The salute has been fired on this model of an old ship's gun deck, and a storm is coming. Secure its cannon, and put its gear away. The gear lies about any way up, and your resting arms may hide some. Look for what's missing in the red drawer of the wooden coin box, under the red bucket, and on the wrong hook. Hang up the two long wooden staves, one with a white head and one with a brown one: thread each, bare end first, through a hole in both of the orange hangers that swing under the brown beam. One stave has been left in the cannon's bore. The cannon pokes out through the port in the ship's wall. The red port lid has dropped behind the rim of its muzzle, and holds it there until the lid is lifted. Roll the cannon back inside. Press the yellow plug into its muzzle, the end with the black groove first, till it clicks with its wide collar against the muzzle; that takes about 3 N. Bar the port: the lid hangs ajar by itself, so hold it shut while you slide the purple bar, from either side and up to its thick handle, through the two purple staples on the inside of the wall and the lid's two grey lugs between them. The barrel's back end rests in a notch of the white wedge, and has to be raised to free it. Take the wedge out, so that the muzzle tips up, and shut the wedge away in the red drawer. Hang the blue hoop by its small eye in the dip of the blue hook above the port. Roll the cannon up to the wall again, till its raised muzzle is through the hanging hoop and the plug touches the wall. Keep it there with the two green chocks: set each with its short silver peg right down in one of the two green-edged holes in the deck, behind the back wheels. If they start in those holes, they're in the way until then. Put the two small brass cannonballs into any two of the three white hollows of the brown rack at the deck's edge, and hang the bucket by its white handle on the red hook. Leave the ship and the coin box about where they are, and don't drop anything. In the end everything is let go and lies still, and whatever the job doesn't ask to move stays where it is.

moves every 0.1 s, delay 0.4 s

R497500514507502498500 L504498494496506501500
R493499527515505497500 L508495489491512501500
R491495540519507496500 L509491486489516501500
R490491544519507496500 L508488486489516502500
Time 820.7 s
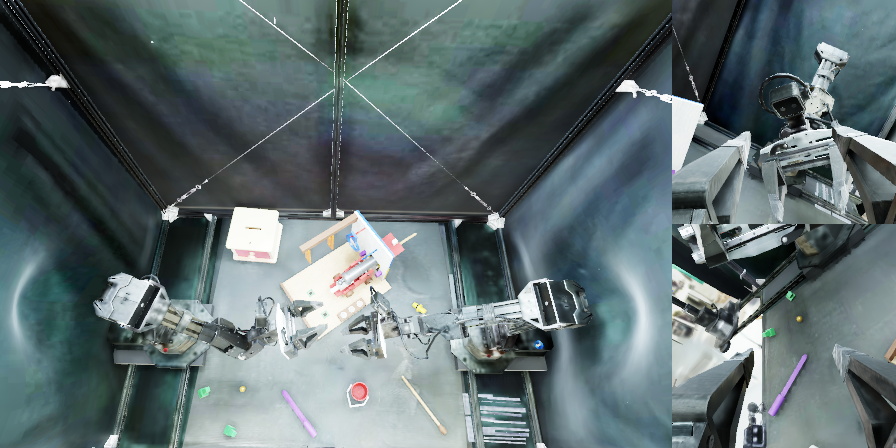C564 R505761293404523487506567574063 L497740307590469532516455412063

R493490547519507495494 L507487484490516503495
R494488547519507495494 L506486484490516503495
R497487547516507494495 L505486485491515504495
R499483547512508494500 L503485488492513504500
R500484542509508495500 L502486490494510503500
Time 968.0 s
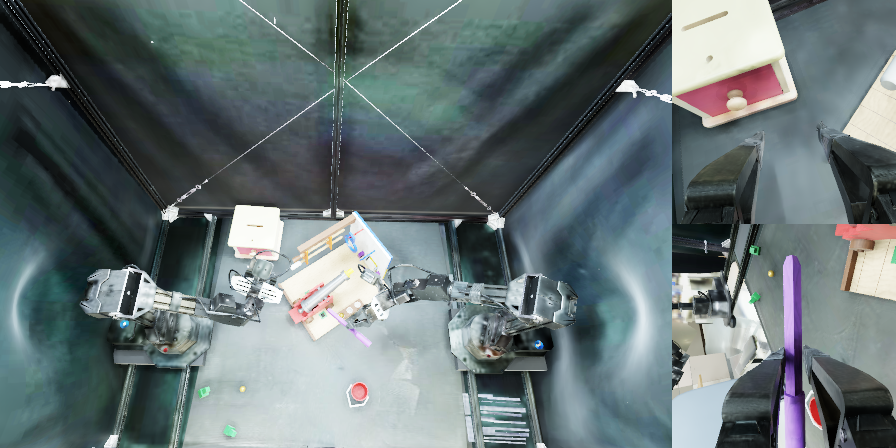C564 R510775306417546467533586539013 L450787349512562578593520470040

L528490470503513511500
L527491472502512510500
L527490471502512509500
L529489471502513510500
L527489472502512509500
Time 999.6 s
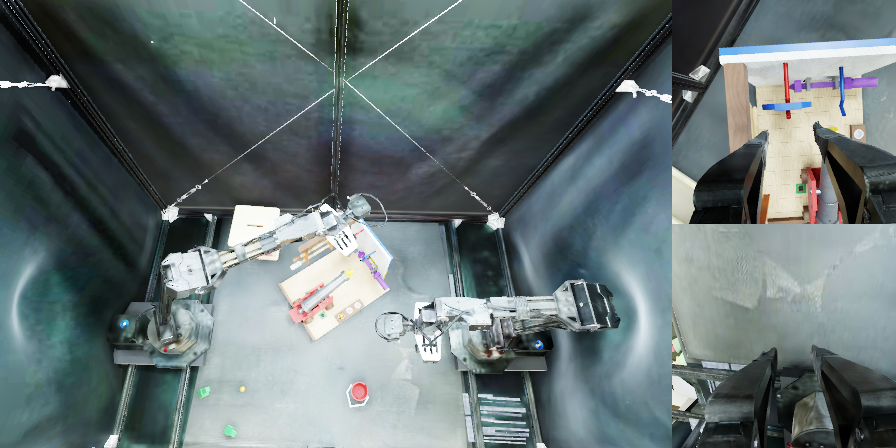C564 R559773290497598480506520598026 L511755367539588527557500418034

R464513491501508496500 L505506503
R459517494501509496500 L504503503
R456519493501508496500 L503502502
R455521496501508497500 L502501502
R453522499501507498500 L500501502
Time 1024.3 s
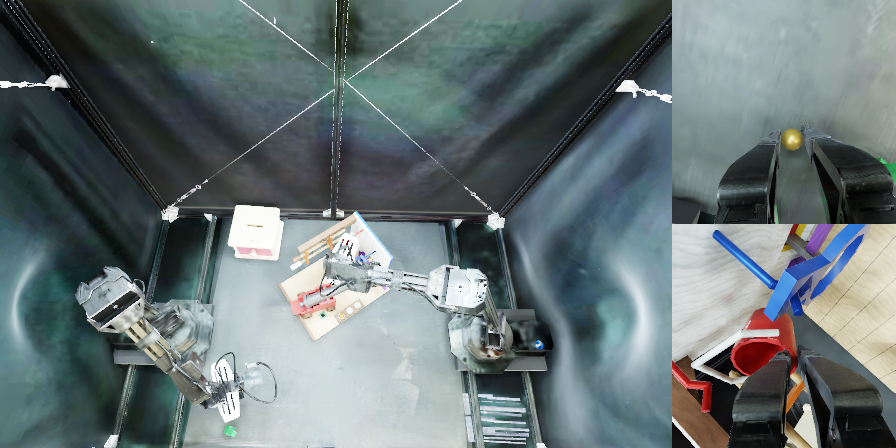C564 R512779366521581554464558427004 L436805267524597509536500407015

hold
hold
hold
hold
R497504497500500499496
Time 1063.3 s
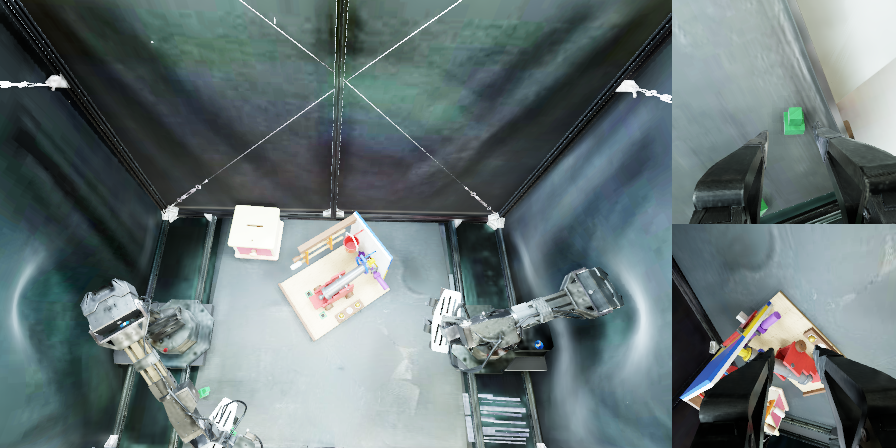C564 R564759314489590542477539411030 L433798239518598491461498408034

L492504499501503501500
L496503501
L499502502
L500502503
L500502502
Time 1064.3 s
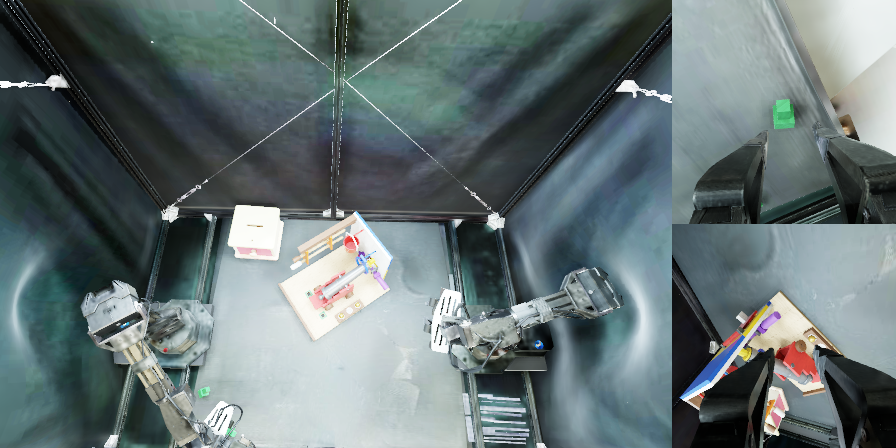C564 R564759314489590542477539411030 L430799237516598490457498410034

L507530500
L506526500
L504515500
L502507501
hold
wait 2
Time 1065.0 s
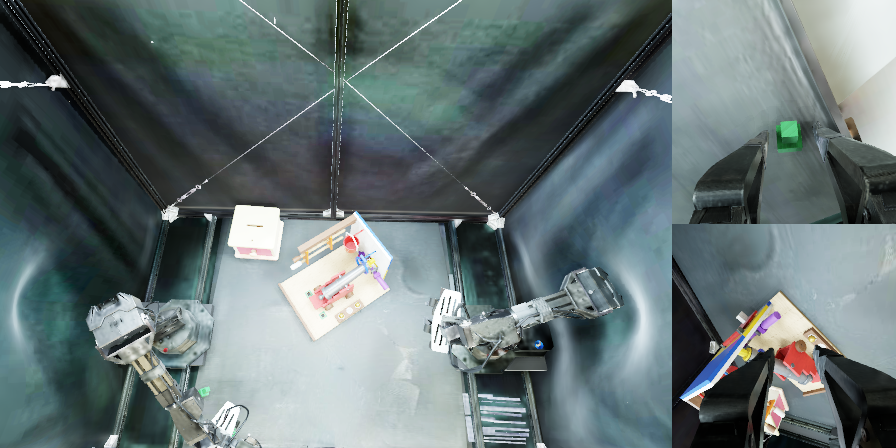C564 R564759314489590542477539411030 L432809237516598491457498410034

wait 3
L500500499500500500466
L500500499500500500466
L500500500501500500480
L500500499500500500488
L500500499500500500488
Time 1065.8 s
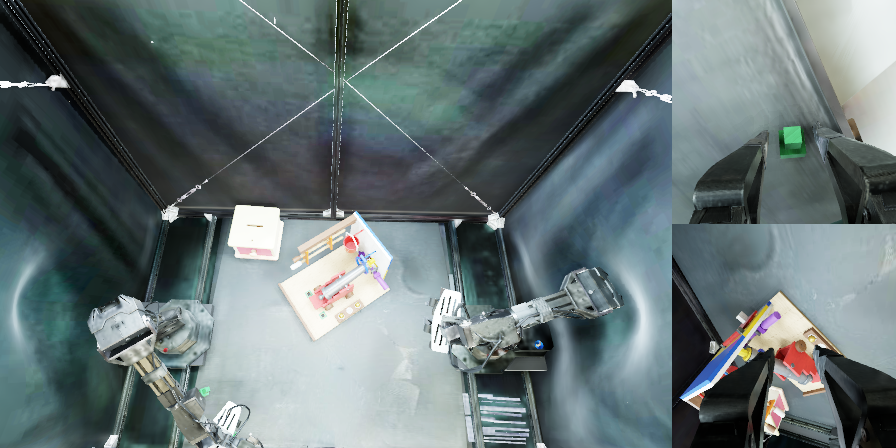C564 R564759314489590542477539411030 L432810237516598491457498410027

L500500499500500500488
L500487500
L500473502
L501467513502496496490
L504468523503492493490
L503477525503492493490
L504483531504491493490
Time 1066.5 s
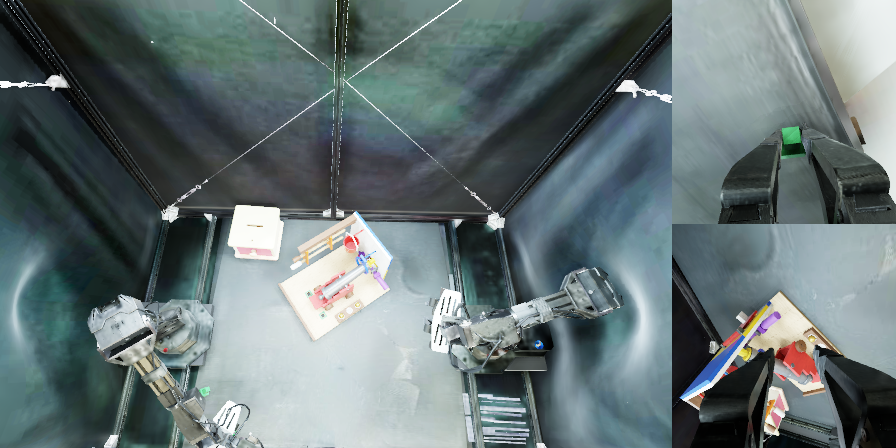C564 R564759314489590542477539411030 L432808239515599493457500409013

L506486536504489491490
L507487535504489491490
L513489536504489490490
L518491537504489490490
L518493534503490490490
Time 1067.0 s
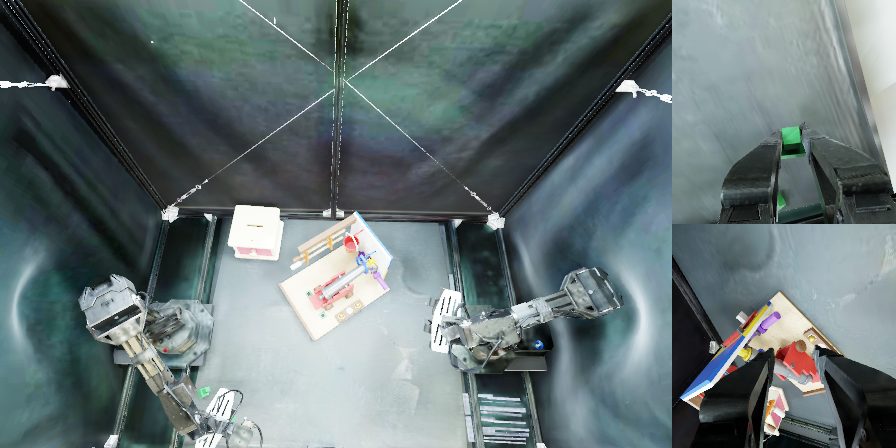C564 R564759314489590542477539411030 L433799248524597500469507405012

L522494533503490490490
L525495532503489489490
L522496527503491491490
L523497527502492491490
L525497529502491490490
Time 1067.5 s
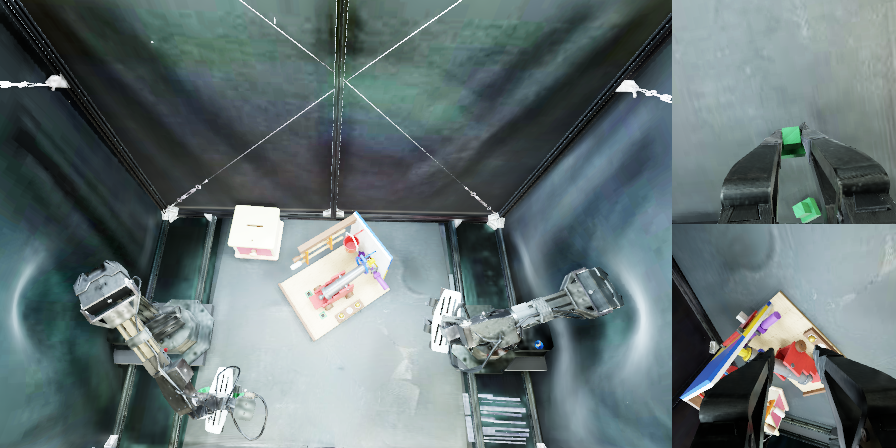C564 R564759314489590542477539411030 L439794263537592510488515402012

L526497530502490490490
L526496532503491490490
L525497535503491490490
L524497537503491490490
L522498538503491490490
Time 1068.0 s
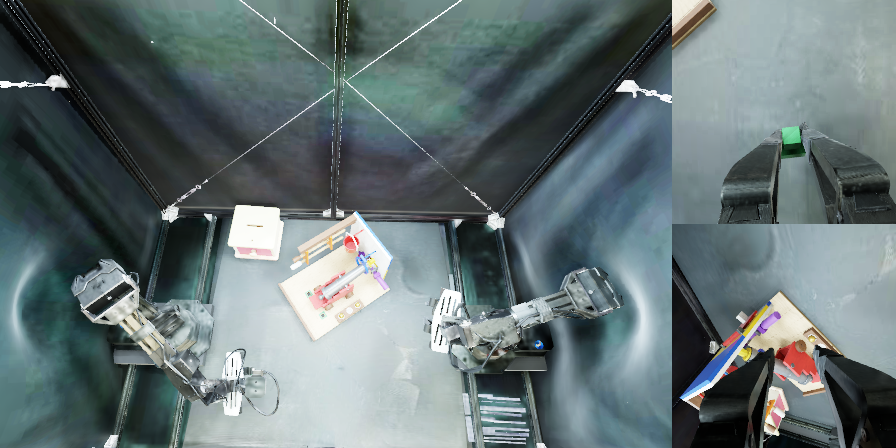C564 R564759314489590542477539411030 L451793276549585520508518402012

L521498539503492490490
L520497540503492490490
L512498528503495494490
L510498528503495494490
L510499532503494493490
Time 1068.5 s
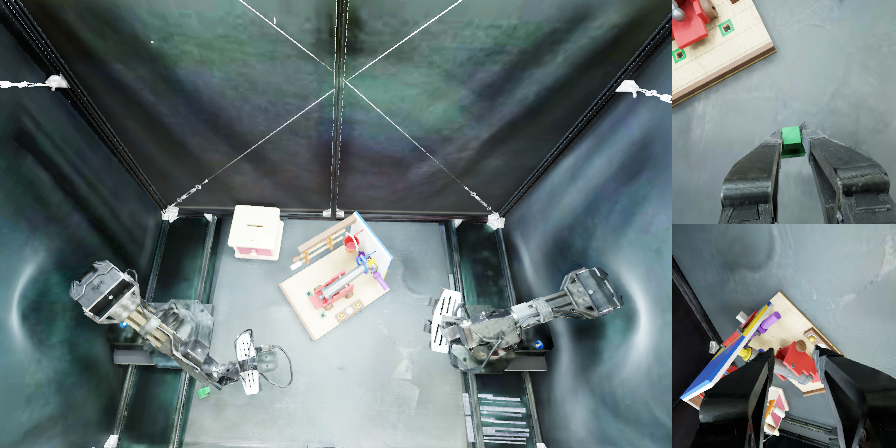C564 R564759314489590542477539411030 L462791291558576530525518405012

L512499541503493491490
L508499529502496494490
L504501530502496496490
L503502534501495495490
L502502539501494494490
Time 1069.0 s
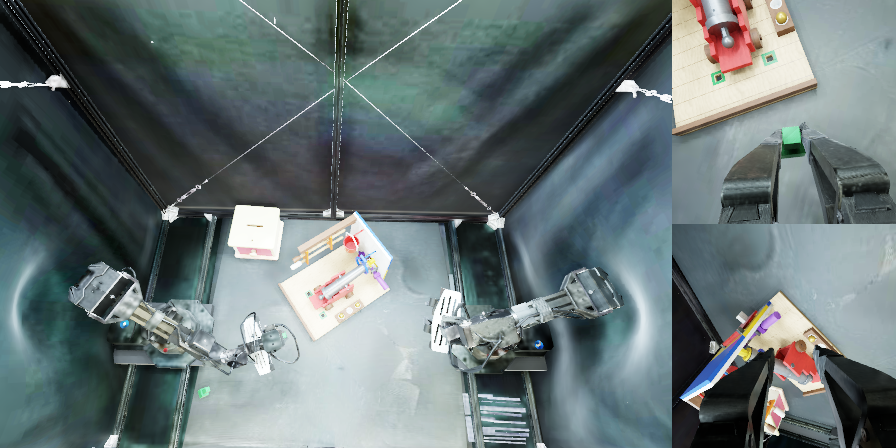C564 R564759314489590542477539411030 L468789305564567538538516409012

L501504541501494494490
L501505541500495495490
L500505529500496497490
L505507529500496497490
L510509530500496496490
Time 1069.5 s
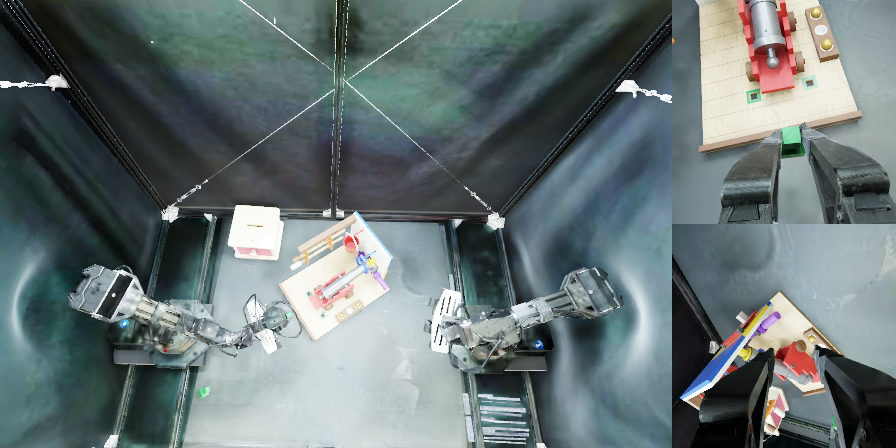C564 R564759314489590542477539411030 L470789320567561543547511412012

L512508533500496495490
L518509528499497495490
L524509519498499496490
L525508514498499496490
L522507511498499497490
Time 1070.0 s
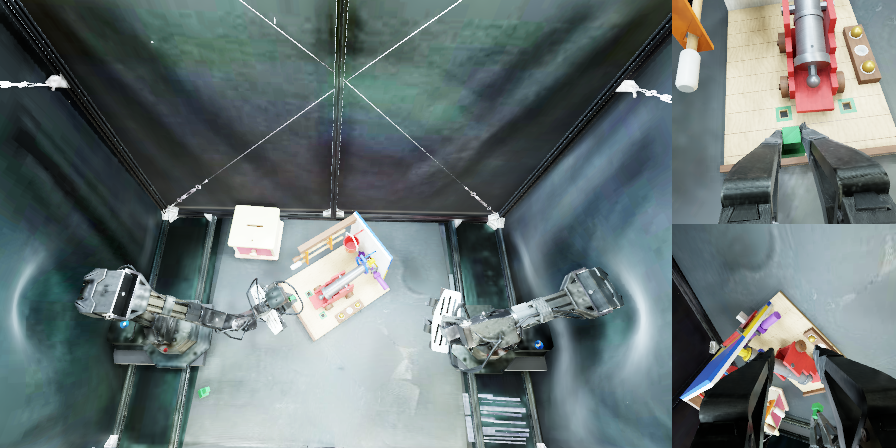C564 R564759314489590542477539411030 L472793334567557547554506416012

L515503508
L509498505
L505496504
L504495503
L504495503
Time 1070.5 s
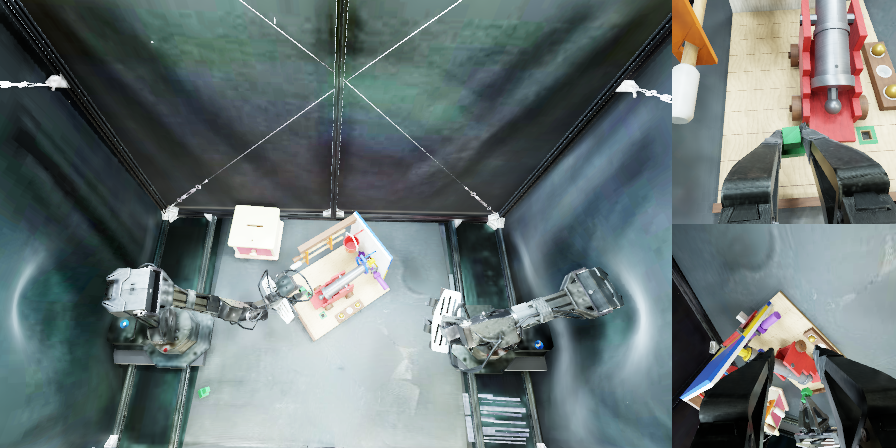C564 R564759314489590542477539411030 L480798339568557546556500417012

L503496503
L503496502
L503502502
L503507502
L502510502
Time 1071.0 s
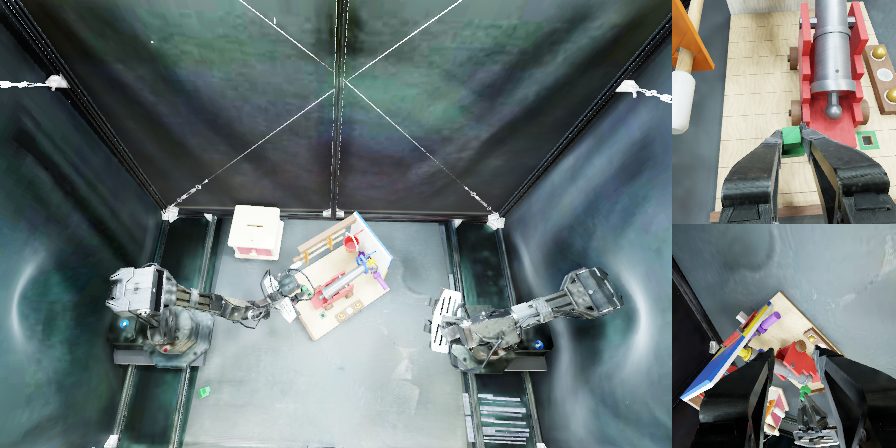C564 R564759314489590542477539411030 L480798340568557546556500417012

L501506501
L502505501
L502506501
L502507501
L502507501
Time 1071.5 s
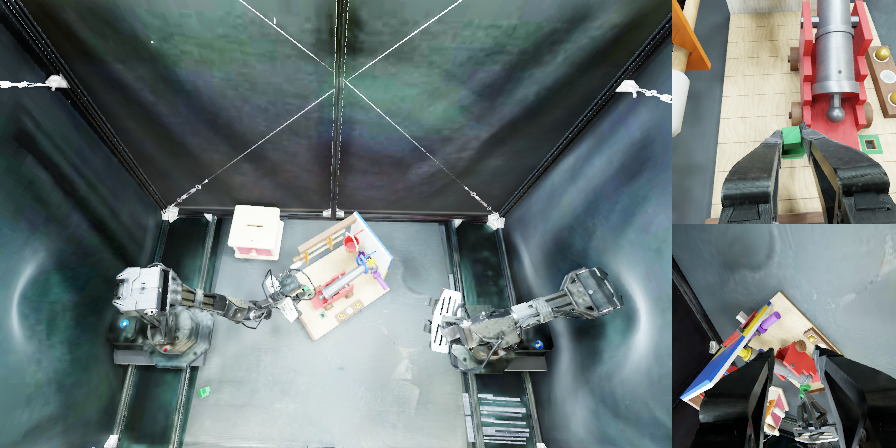C564 R564759314489590542477539411030 L482800340569556546556500417012

L501505501
L500503501
hold
hold
hold
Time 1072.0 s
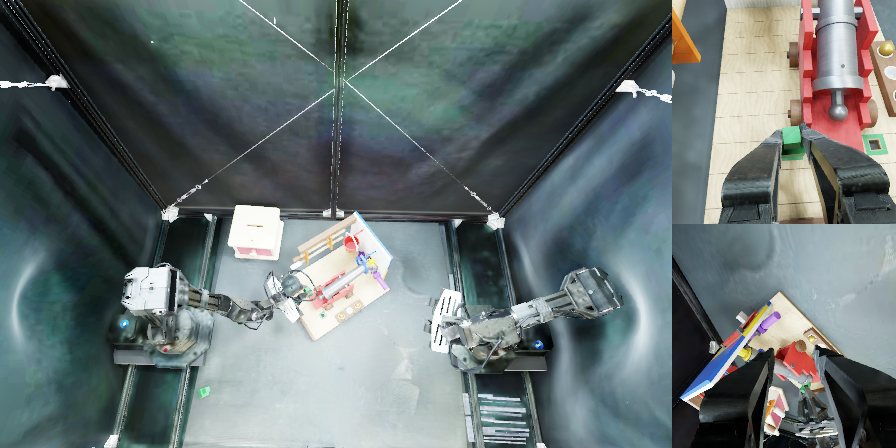C564 R564759314489590542477539411030 L482803340569556546556500417012

L500501501
L500503500499501501490
L500503500499501502490
L500505500498501503490
L500506499
L500506500
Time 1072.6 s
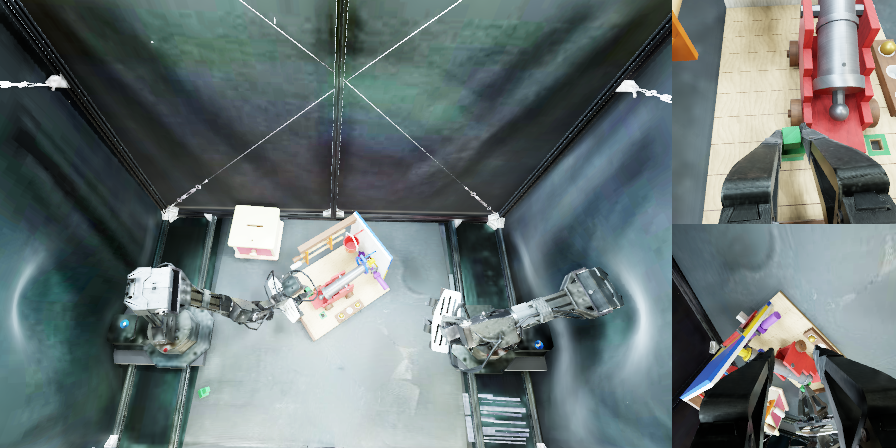C564 R564759314489590542477539411030 L483803340569556546556500417012

L500506500
L500505499
L499505500
L500505500
L499504500
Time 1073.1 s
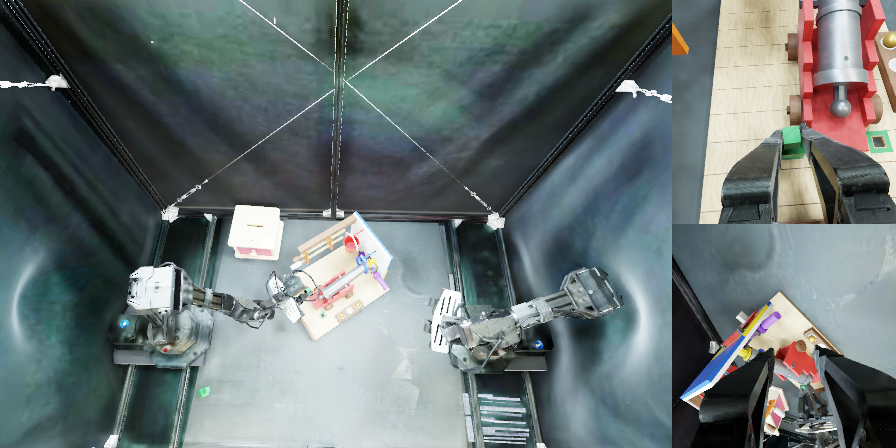C564 R564759314489590542477539411030 L483805340568558545555500417012

L499502500
hold
L499502500
L499502500
L499502500
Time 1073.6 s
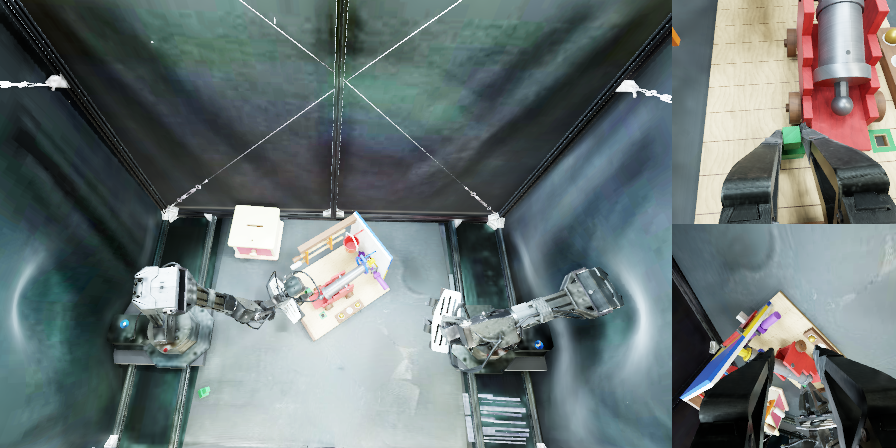C564 R564759314489590542477539411030 L483807340568558545555499417012

L499502500
L499502500
hold
L499502500
hold
L498502500
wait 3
L498501500500500500507
L499500500
L499500500500500500514
L499500500500500500505
L499493500
L500486498
L495480494
L491476491
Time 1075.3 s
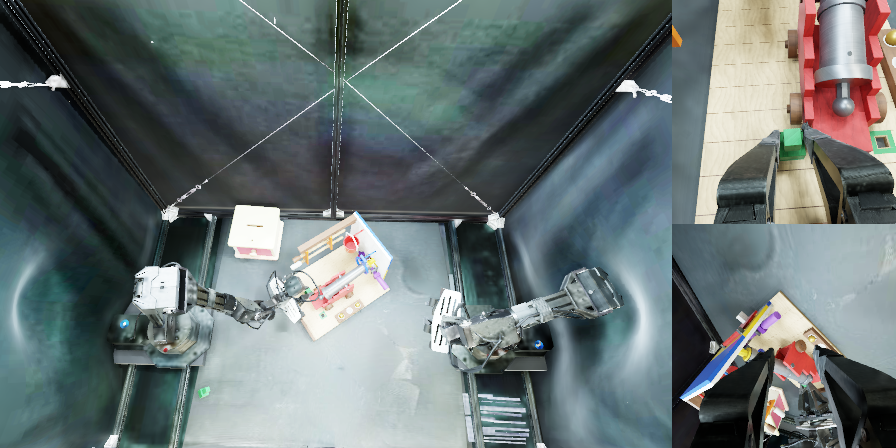C564 R564759314489590542477539411030 L483807341568558545556499417021

L488476478
L484481466
L487489470
L485493470498501502500
L481494470498500504500
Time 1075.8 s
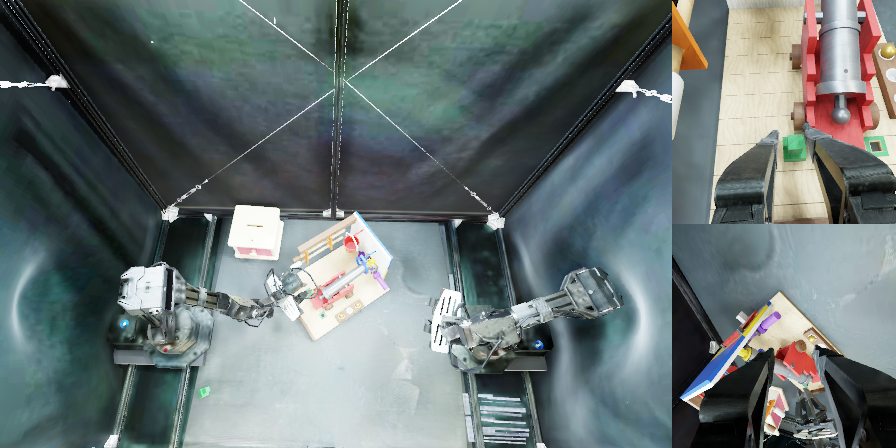C564 R564759314489590542477539411030 L482800341568557546557499418018

L478496469496501507500
L476501471494501509500
L474504476492500511500
L473505477492500511500
L474505475491501511500
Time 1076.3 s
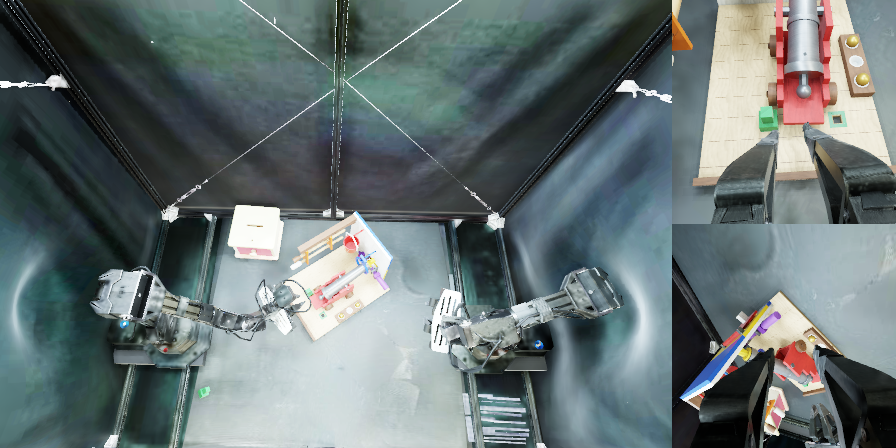C564 R564759314489590542477539411030 L476794327566560544555500417018

L474506474491501511500
L471506473491501512505
L470506472491500513505
L468505469490500514500
L467504467489501515500
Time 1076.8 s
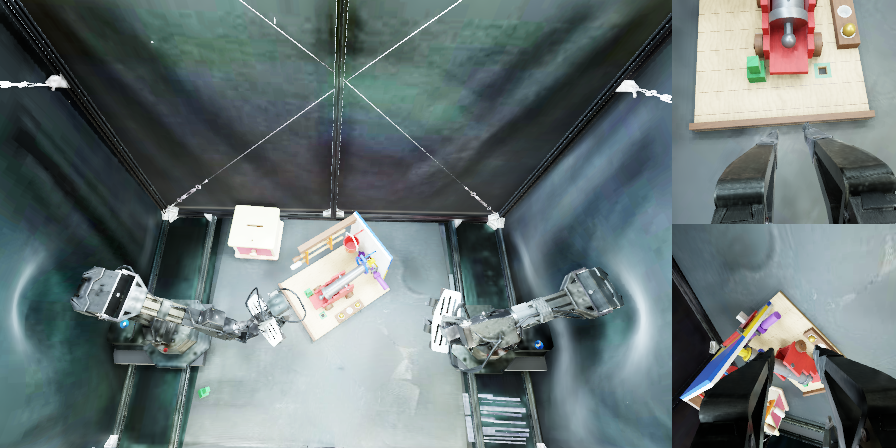C564 R564759314489590542477539411030 L466795318555575537555501417018

L478502474491501510500
L478501473491501510500
L476501470491501512500
L478501472492502511500
L477501472492502511500
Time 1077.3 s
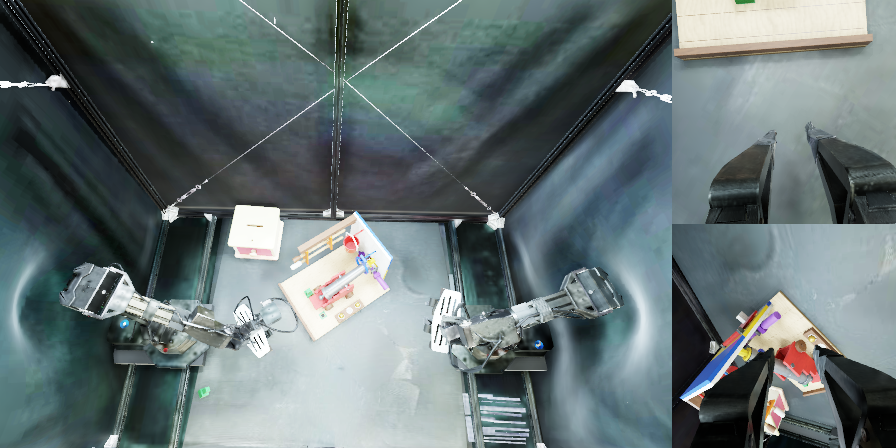C564 R564759314489590542477539411030 L454797308539588528555502417022

L474501470491501512500
L477500472492502511500
L477500471491502511505
L474501470490502513505
L477500473491501511500
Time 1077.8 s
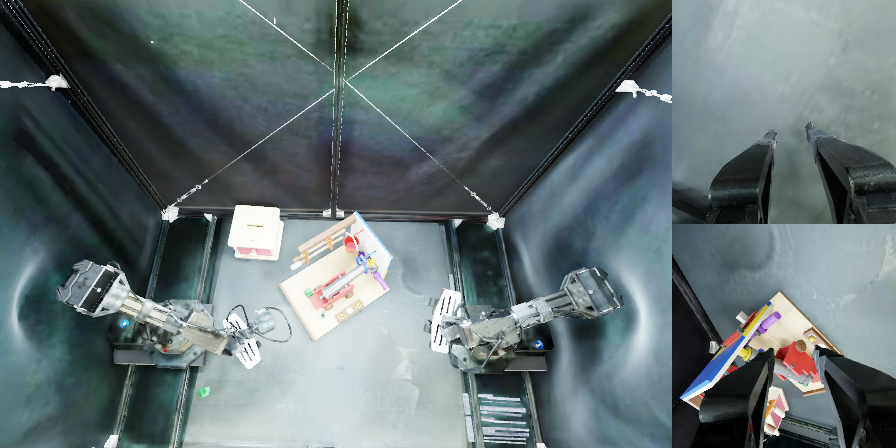C564 R564759314489590542477539411030 L442798297521597516555502417022

L476501473492501511500
L473501470491502512500
L477501473492502511500
L476502473492502512500
L476502473492501512500
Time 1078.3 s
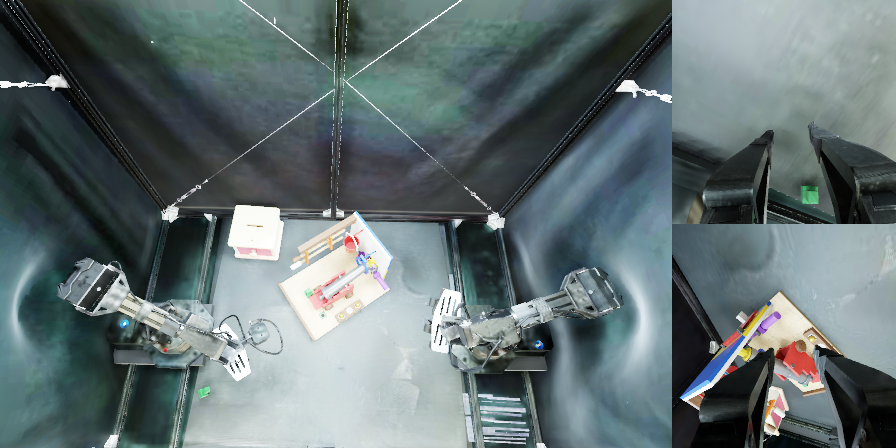C564 R564759314489590542477539411030 L431798286503600503555501416026

L476502474492502511500
L485501482495502507500
L487501486495501506500
L488501486496501506500
L487502487496501505500
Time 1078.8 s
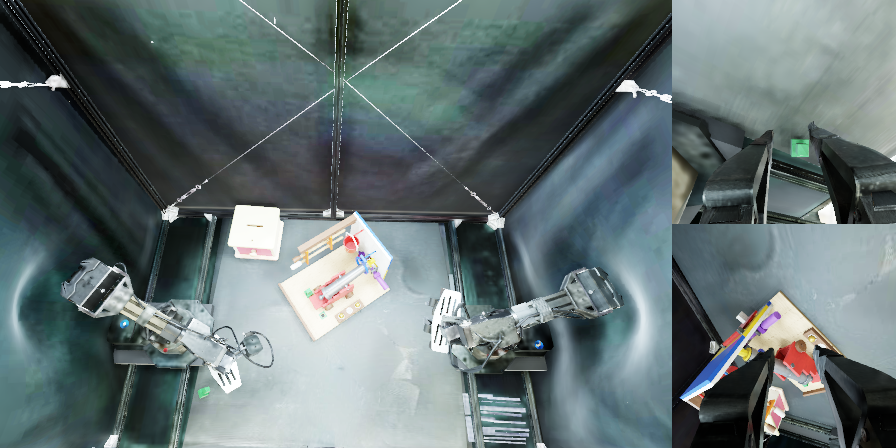C564 R564759314489590542477539411030 L420799275485598491554501416026

L488502488496501505500
L490502489497501504500
L490502491498501504500
L490502492498502504500
L490502492498501504500
